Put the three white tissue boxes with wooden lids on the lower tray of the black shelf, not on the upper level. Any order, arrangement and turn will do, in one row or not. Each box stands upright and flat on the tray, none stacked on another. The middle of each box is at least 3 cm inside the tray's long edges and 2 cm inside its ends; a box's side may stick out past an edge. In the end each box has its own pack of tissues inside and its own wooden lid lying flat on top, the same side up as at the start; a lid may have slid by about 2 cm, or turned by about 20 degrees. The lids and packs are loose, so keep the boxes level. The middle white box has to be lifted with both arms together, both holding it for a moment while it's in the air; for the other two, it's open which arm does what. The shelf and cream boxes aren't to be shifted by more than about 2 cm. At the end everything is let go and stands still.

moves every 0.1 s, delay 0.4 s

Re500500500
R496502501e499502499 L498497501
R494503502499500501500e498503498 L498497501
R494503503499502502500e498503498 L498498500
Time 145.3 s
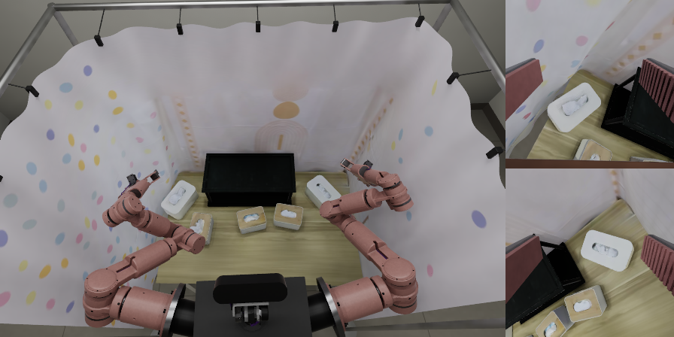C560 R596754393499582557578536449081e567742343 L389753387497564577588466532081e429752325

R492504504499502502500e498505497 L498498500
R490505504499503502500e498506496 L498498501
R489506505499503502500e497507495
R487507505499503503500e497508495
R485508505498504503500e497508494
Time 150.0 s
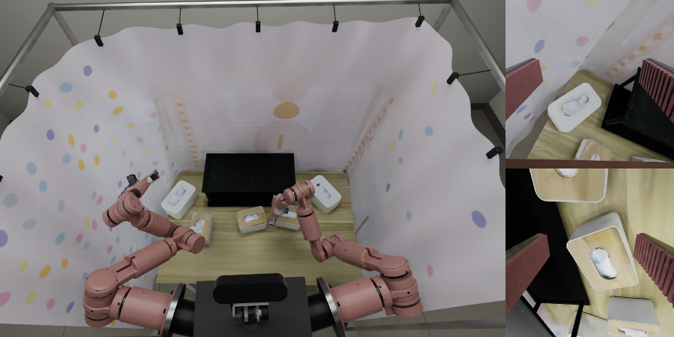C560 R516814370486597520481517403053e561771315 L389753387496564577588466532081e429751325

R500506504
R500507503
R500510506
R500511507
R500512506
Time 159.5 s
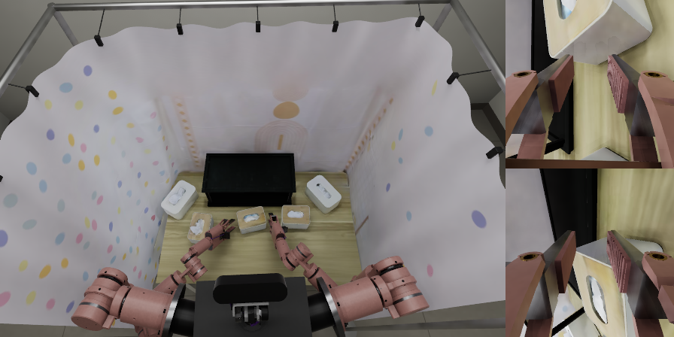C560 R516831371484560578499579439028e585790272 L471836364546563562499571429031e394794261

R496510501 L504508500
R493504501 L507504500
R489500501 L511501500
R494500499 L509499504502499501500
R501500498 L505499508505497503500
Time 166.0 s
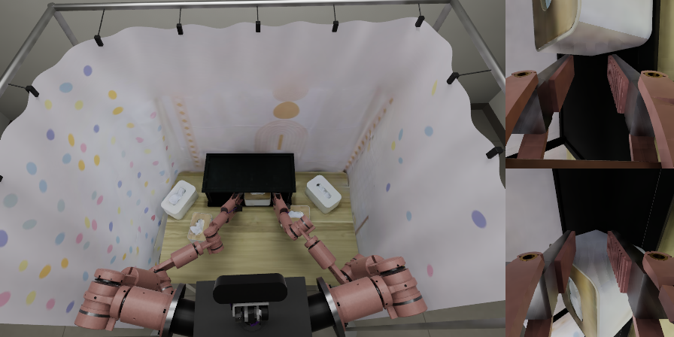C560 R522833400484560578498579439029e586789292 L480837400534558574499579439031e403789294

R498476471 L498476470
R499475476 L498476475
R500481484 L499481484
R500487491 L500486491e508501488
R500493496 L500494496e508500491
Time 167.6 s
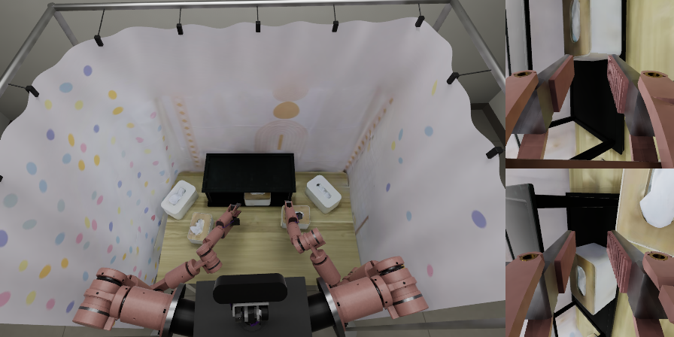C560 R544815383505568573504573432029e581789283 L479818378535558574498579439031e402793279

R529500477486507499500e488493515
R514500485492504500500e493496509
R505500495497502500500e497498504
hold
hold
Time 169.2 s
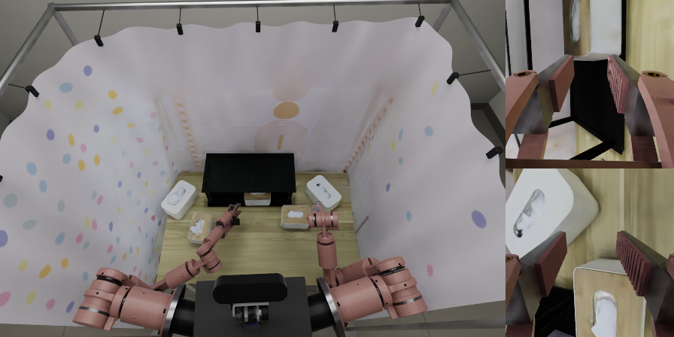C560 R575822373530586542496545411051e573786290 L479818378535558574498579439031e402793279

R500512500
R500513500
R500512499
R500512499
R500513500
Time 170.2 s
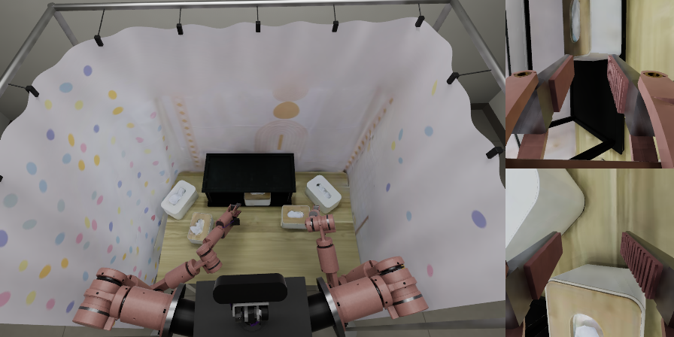C560 R575835373530586543496546411052e577788285 L479818378535558574498579438031e402793279

R492502500499499501500
R487500500499499503500
R490500500500499503500
R490500500500498504500
R487500500499498505500
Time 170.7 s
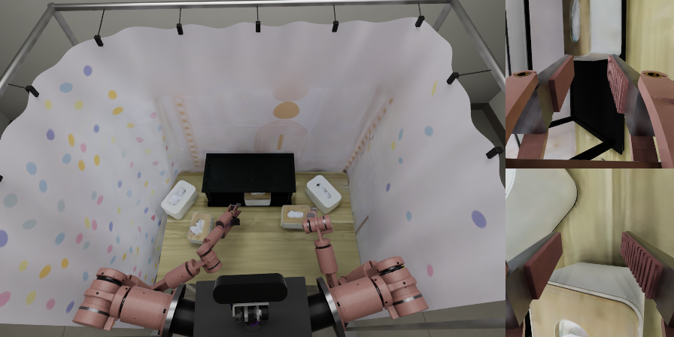C560 R572839373529586542497545411052e576788284 L479818378535558574498579438031e402793279

R486499500500498504500
R490500500500498503500
R490500500499498504500
R487500500500498505500
R486500500500498505500
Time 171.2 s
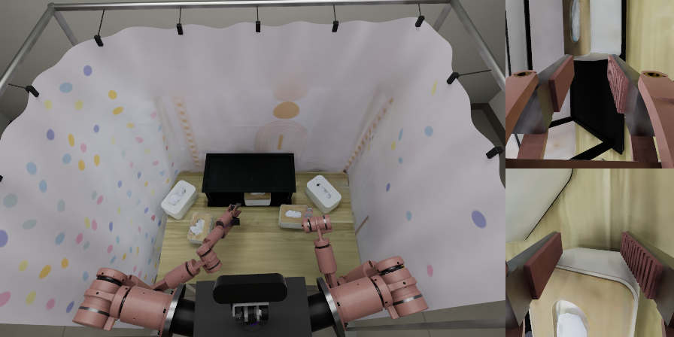C560 R565838373521588542496544410052e575788284 L479818378535558574498579438031e402793279

R487500500499497505500
R486499500499497505500
R492499500500499503500
R492500501500499503500
R487500500499498505500
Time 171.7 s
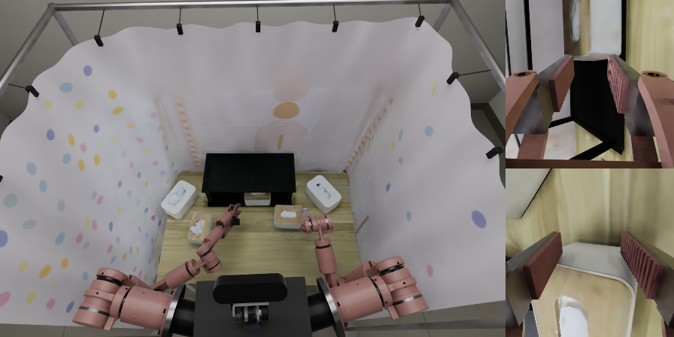C560 R558838372511590542497542409052e575788284 L479818378535558574498579438031e402793279

R486500500500497506500
R487500500500497505500
R487500499499498505500
R490500500500498504500
R490500500500498504500
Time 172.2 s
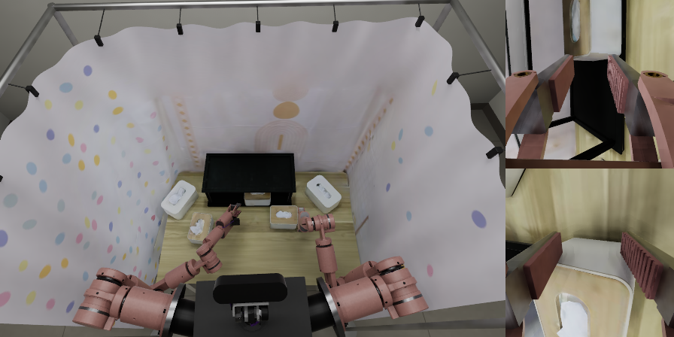C560 R551838372501591541497541409052e574788284 L479818378535558574498579438031e402793279

R487500499499498506500
R486500500499497507500
R487500500500497506500
R487500499500498506500
R492500499499498504500
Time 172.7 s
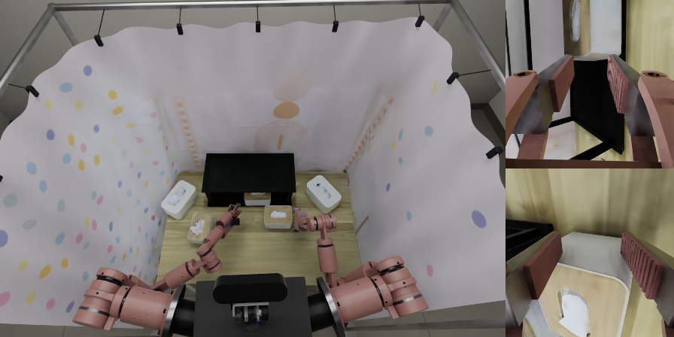C560 R544838372490591540497540408053e575788284 L479818378535558574498579439031e402793279

R492500500499498503500
R488499501500498505500
R487500500500498506500
R487500499499497506500
R490500499499498505500
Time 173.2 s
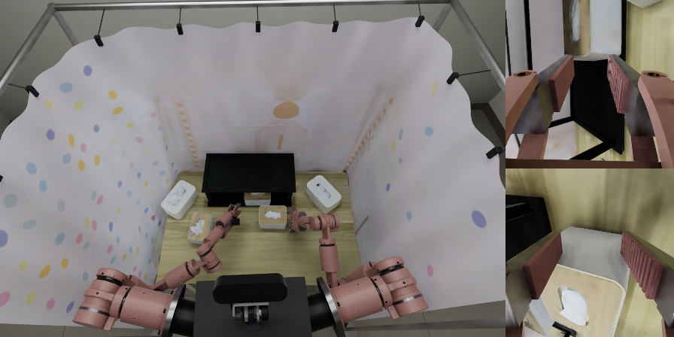C560 R538838371480590538497538407053e575788284 L479818378535558574498579439031e402793279

R490500500500498505500
R487500500500497506500
R489500500499498505500
R499497500
R505493500
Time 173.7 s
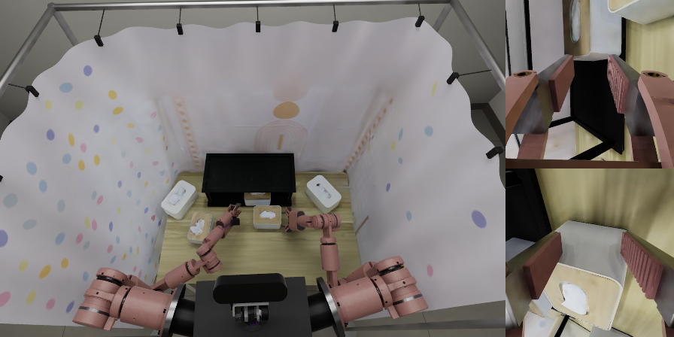C560 R531837371468588536498537407053e576789284 L479818378535558574498579438031e402793279

R508480500
R509467500
R508463502
R507464502
R504480502
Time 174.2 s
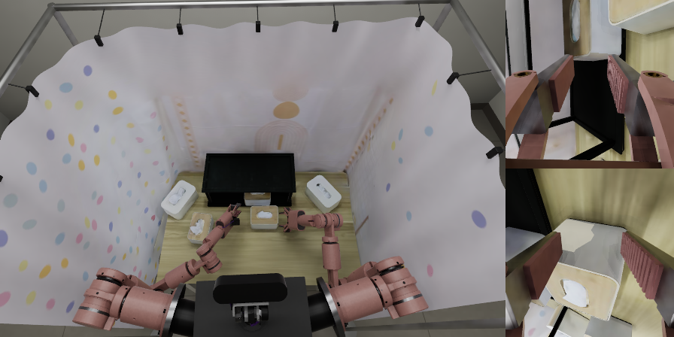C560 R530834370464587533498535406053e576789286 L479818378535558574498579438031e402793279

R500495502
hold
hold
R500501500501501500500e500501497
R501505501502501499500e500502490
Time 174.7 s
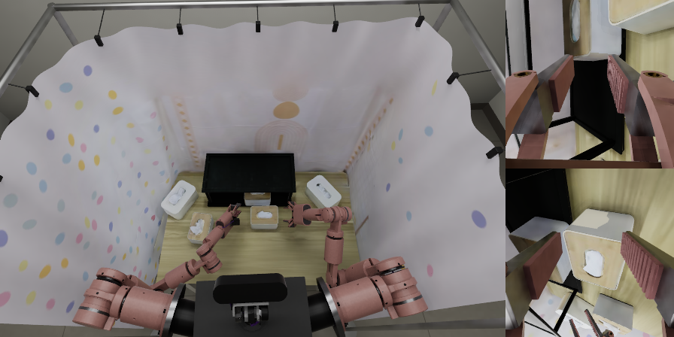C560 R533820371463586534498536407053e575787292 L479818378535558574498579438031e402793279

R501510501504501498500e500503483
R500513501507502497500e500504473
R500514500509501496500e500503467
R500512499510501496500e500501463
R500510497510502496500e499499460
R499506496511501497500e499496458
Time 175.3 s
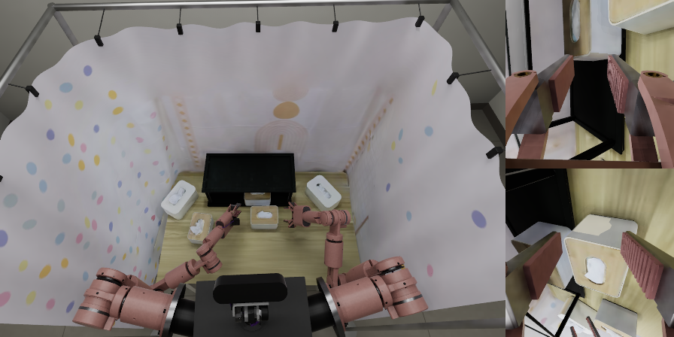C560 R534824372467585541496542409053e575788285 L479818378535558574498579438031e402793279

R499501495513501497500e499494457
R498495495513501497500e499491458
R497491493511501497500e498489463
R498487494511501498500e497488466
R497485495510500499500e498487470
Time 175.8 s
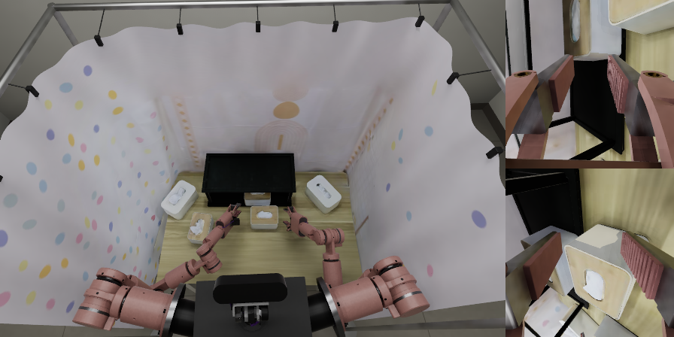C560 R534827372473575561498562422053e576787265 L479818378535558574498579438031e402793279

R498487495508501499500e498489476
R499489496507501499500e499491482
R499493497504500500500e499494489
R500497498e499498497
R500499500
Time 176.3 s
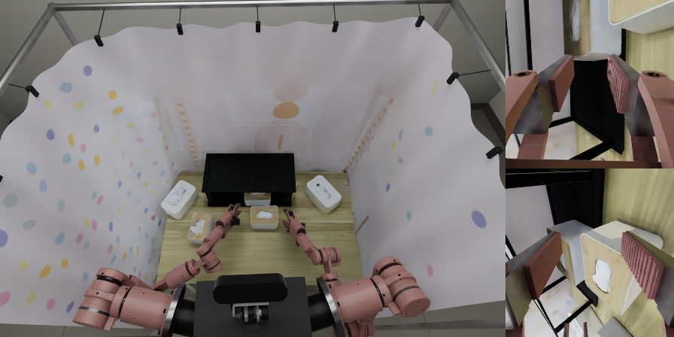C560 R533820370476562575500577436053e576782249 L479818378535558574498579438031e402793279

hold
hold
hold
hold
hold
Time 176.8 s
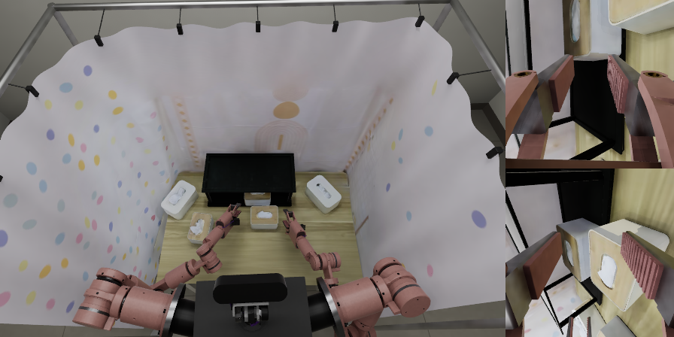C560 R533818369477559577499579439053e576780244 L479818378535558574498579438031e402793279

hold
R500504500500500500490 L503504496500501499500
R500509501500500500490 L506507493500503497500
R500510501500500500492 L507509492499504496500
R500508501 L505509494499503497500
R500509501500500500489e510507506 L505509494500503498500e498501488
R500511501500500500489e512507507 L506510493500504498500e498501487
R499511502500500499493 L506511493499503497500
R499510502 L505511494500503497500
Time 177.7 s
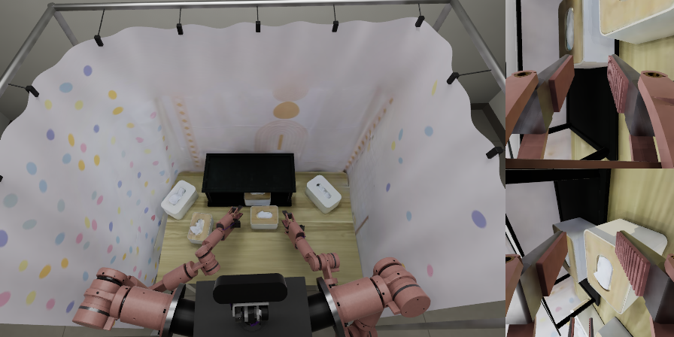C560 R532822369476559577499579439043e577781245 L481821375541557572499579438031e399793277

R500510501e508504504 L505510494500503497500
R500510501e509505504 L504512496499502498500
R499510501 L503513498500502499500
R500511501 L502513498
R500511501 L502514498499501499500
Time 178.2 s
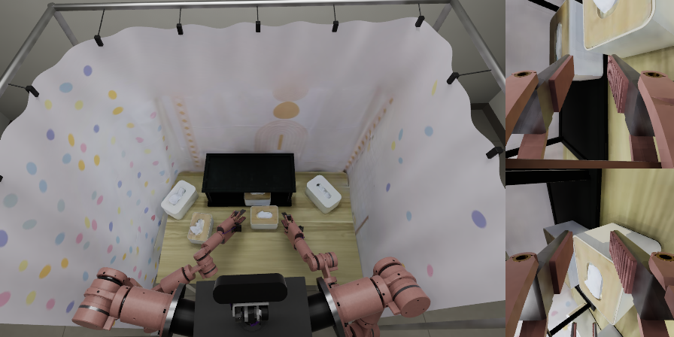C560 R532828370477559577499579439033e580783247 L485826372548554569500579439031e397794273

R500507501 L502510498
R500507501 L501509500
R499510501 L500513501
R499511501 L500514501
R500509501 L500511501
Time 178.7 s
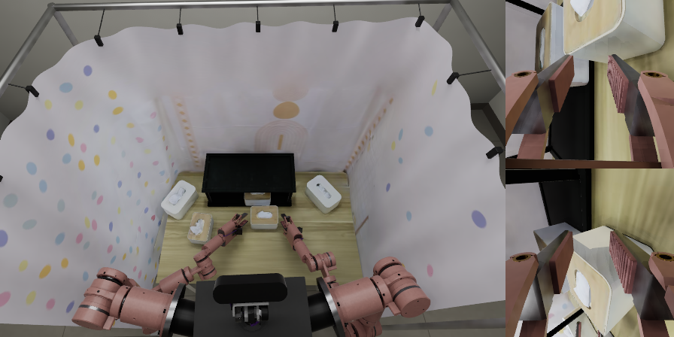C560 R532833370477559577500579439033e582784248 L487833371551554567499578438031e395794272

R498509501 L502511501
R496509501 L504511501
R495508501 L505510501
R493504500 L507506500
R492500500 L508502499
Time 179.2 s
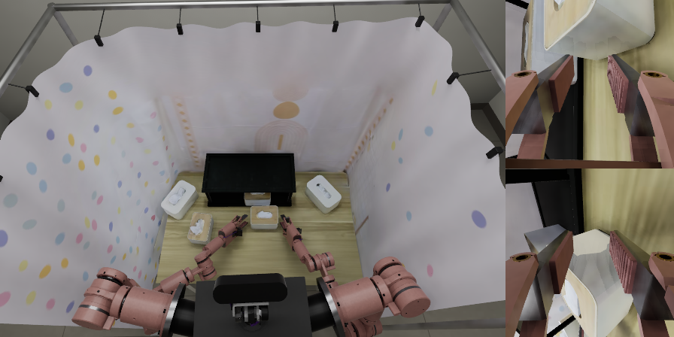C560 R531838371476559577500579439033e582785249 L487840371551554567499578438031e396794271

R494500500 L506499500
R495500500 L504499500
R495500500 L505500500
R497497501e503502503 L503498500
R499495500e505503503 L501494500
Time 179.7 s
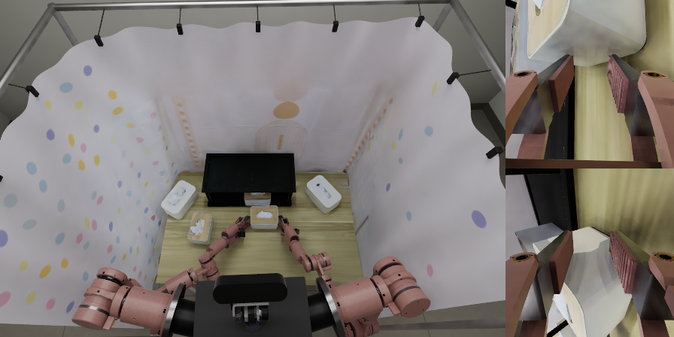C560 R529841371477559577499579439033e580784250 L490842371551554567499578438031e400794271

R498490500 L501490499
R499486500 L502486500
R499486500 L502485500
R499486500 L502486500
R499492500 L501493499
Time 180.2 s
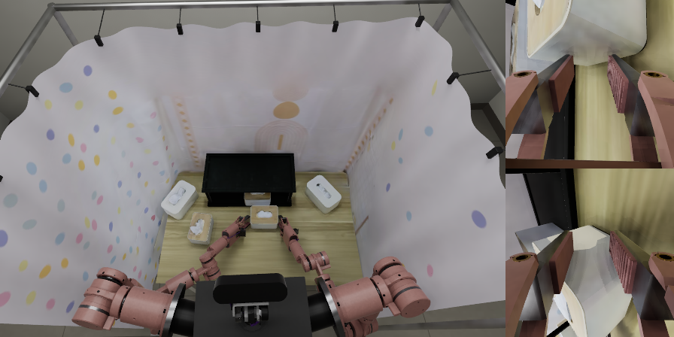C560 R528839371478560577499579438033e580784250 L490841372550555567500578437031e400794271

R499498501 L501497500
R499499500 L501499500
hold
hold
hold
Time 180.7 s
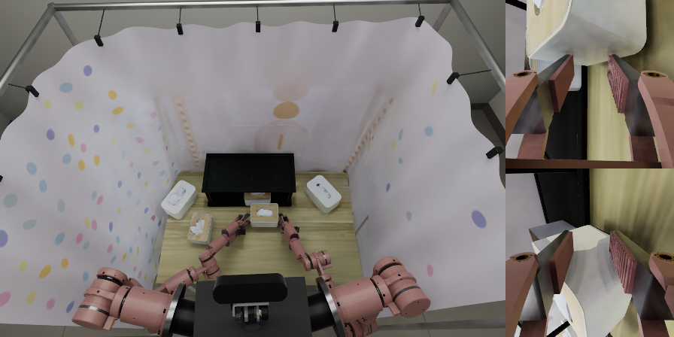C560 R529834371478560577499579439033e579784250 L490836372550555567500578437031e399794273

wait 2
R496500505 L500499505
R493500511 L498499510501501500500
R493499512 L498498511
R495498512 L499499512
R497499513 L500499513
R497499513e503506516 L500499514501502500500
R498499507e505505511 L501499508
R499499508 L502498508
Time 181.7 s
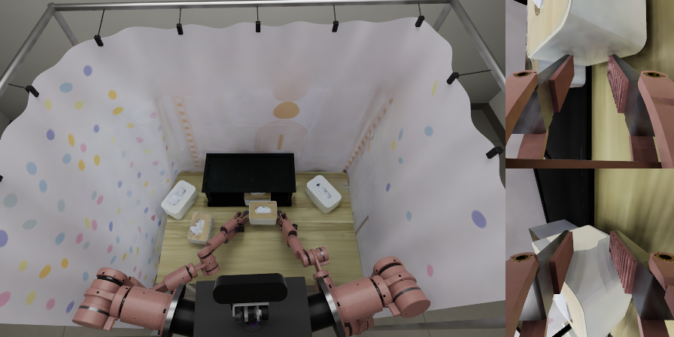C560 R527834376478560577499579439033e577785254 L488837377550554567500578437031e398793276

R500500512 L502499511
R500499513 L503499513
R500499513 L503499513
R501499514 L503499513
R501499514 L504499513
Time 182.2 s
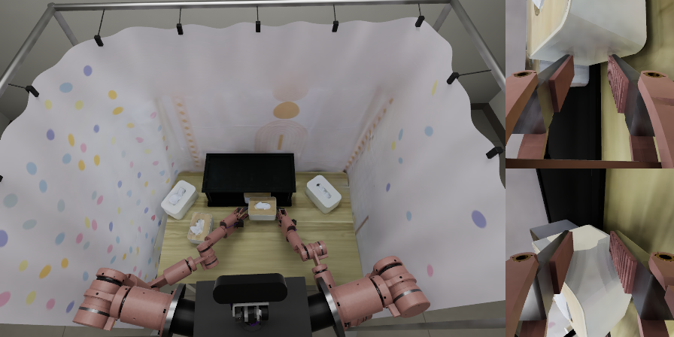C560 R526835382478560577499579439033e578787261 L488837383551554567499578438031e398793282

R501500513 L504499513
R501500513 L504499513
R502499514 L505498514
R501499508 L504498508
R500500508 L503498508
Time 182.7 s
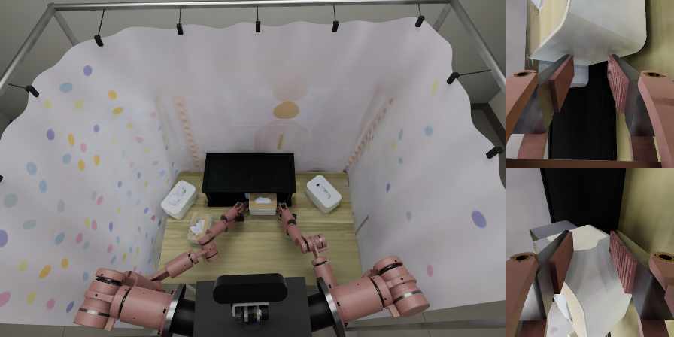C560 R527835389478560577499579439033e578788268 L488837390551554567499578438031e399791288

R501501512 L504500511
R502500514 L504499513
R500499508 L503499508
R500500507 L503499508
R501501511 L504500512
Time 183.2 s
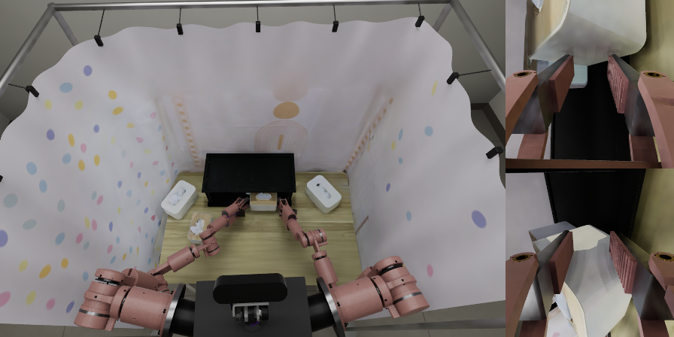C560 R528835395478560577499579439033e579789274 L489838396551554567499578438031e401789294

R501501513 L504500513
R501503512 L503502511
R500505512 L503504511
R499505507 L502504506
R499504501 L502503502
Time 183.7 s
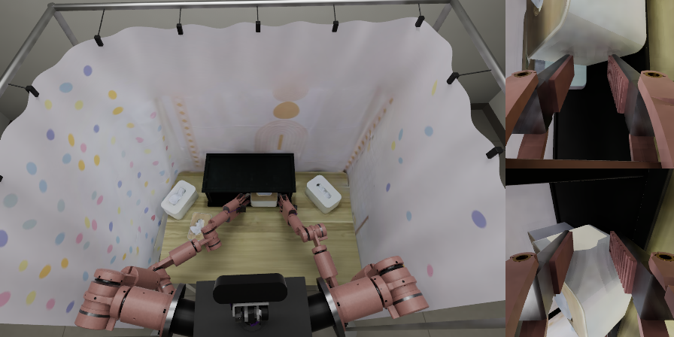C560 R529836401478560577499579439033e579790279 L490839402551554567499578438031e403787298

R499502499 L502502500
hold
R502500500 L498499500
R506500500 L495499500
R508500499 L495499500
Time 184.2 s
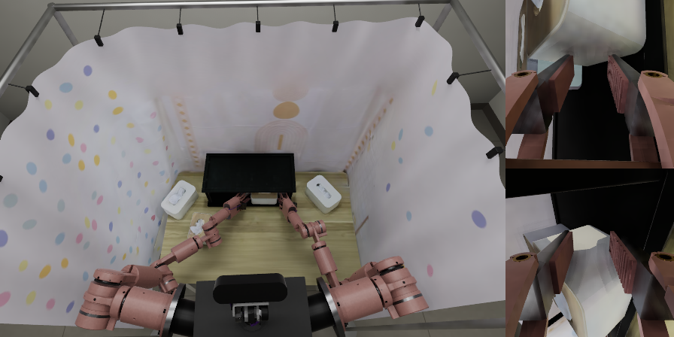C560 R529838404478559577498579439033e580790282 L490841405551554567499578438031e404786300

R509499498 L495500501
R505496494 L497500501
R501493490 L499500501
R501495492
R500495492
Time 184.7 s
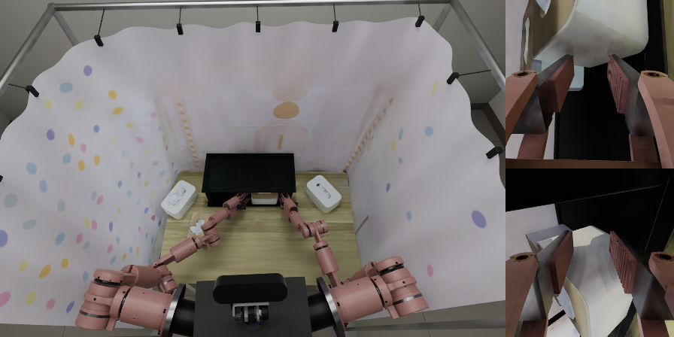C560 R531837404477559577498579439033e582790282 L490839405552553567499579438031e403786301

R500493490 L500500501
R499492489
R499493489
R500493489 L500500501
R500493488
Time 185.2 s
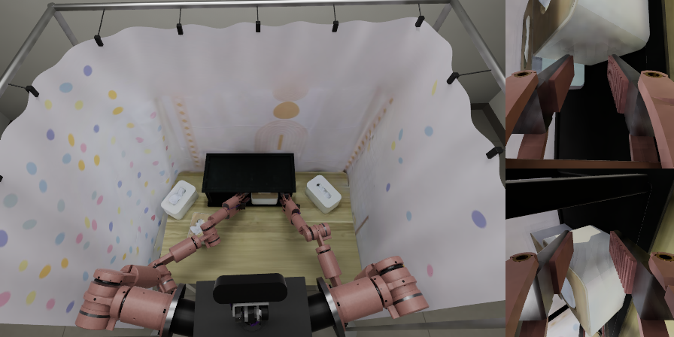C560 R532834399477559577499579439033e583791278 L490839405552553567499579438031e403786301

R499494492
R499495492 L503500500
R500493490 L505500500
R500492489 L506500500
R499491489 L506500500
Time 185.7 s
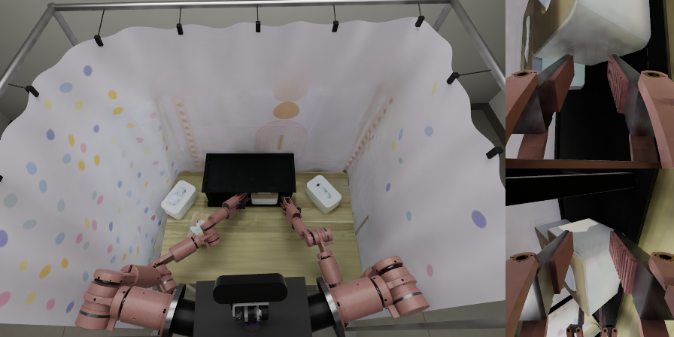C560 R532830393477559577499579439033e583790272 L490839405552553567499579438031e403786301

R499492489 L506500500
R500492489 L506500500
R500495492 L505499500
R500498496 L508499500
L512500500
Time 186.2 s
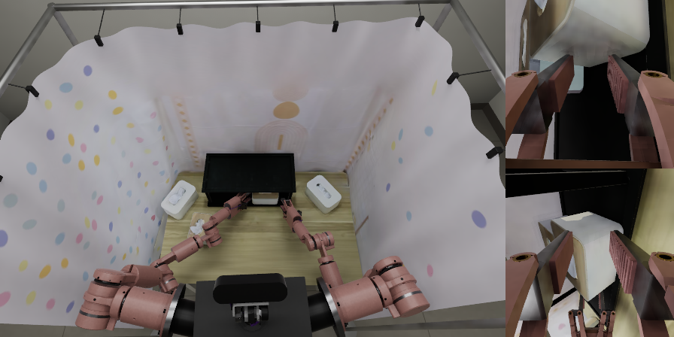C560 R532826388477559577499579439033e582790267 L492840405552553567498579438031e406785301

L514500500
L508499500
R499499499 L508499499
L513500499
R500499500 L511500500e507495506
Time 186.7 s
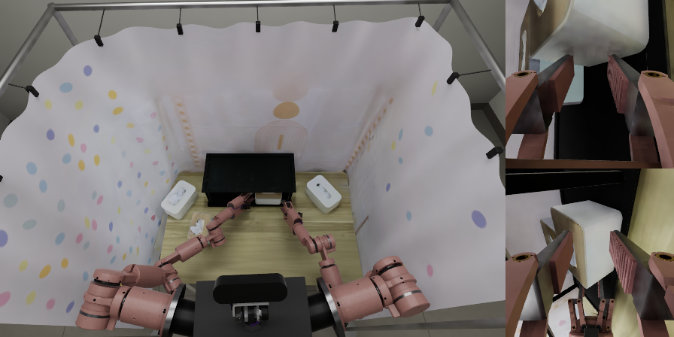C560 R532825385477559577499579439033e582789265 L497840405552553567498579438031e410784301

R500499499 L501499498e494500505
R500499499 L494499496
R500499499 L495497492
R500499499 L498494489
R500499499 L499496492
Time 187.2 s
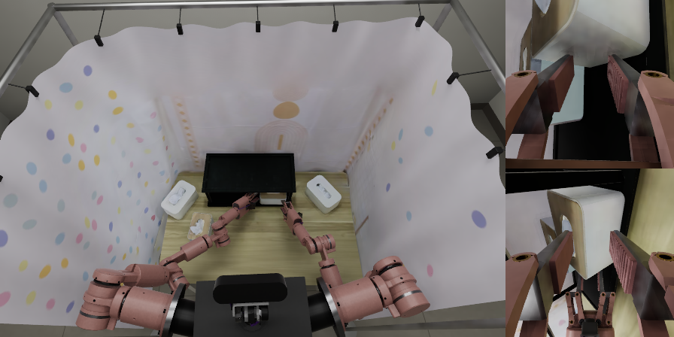C560 R532824385477559577499579439033e582789265 L502839405553553567499579439031e414783301

L500495492
R499499499 L499493490
L499492489e490504498
L499493488
R500499499 L499493488
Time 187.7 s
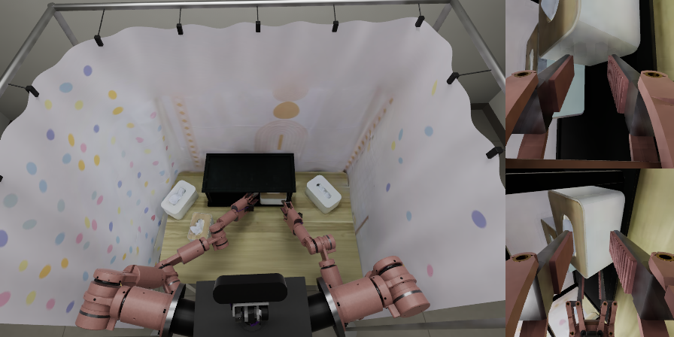C560 R532824385477559577499579439033e582789264 L500836400553553567499579439031e409785299

L500493489
L499496493
L499495493
L499493490
L500492489
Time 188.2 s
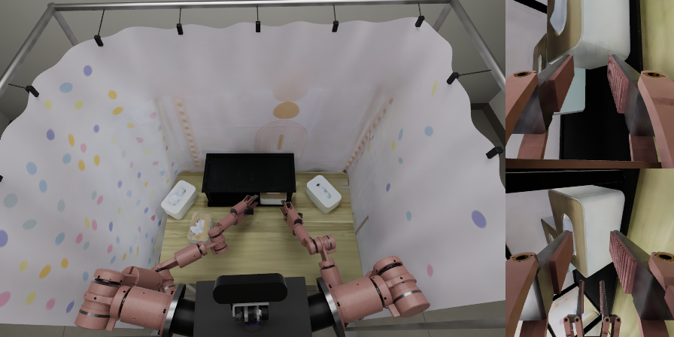C560 R532824385477559577499579439033e582789264 L500832394552553567499579439031e406787297

R500499500 L499493489
L499493489
L499494489
R500500499 L500495491
R500491492 L499487486
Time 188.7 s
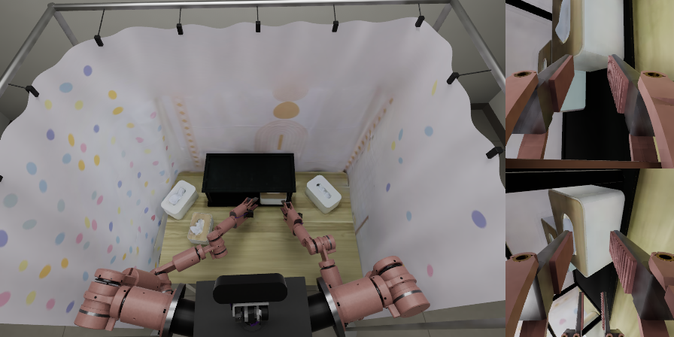C560 R532824384477559577499579439033e582789264 L500828389552552567499579439031e404789294

R500483485 L498478480
R500484487 L499481484
R501487492 L499487491
R501493497 L499493496
R500498499 Le504500495
